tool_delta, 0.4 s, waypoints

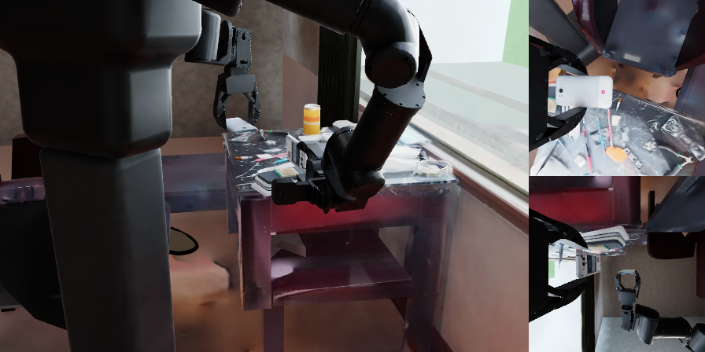R 87 402 1202, -28 0 96, 0 -100 0, 67. L -73 366 1376, 1 100 0, 90 -1 44, 71. Camera 484, 0 34 94, 100 0 0

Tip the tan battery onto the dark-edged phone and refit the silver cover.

R496502501500499575488 L500500500500500500487
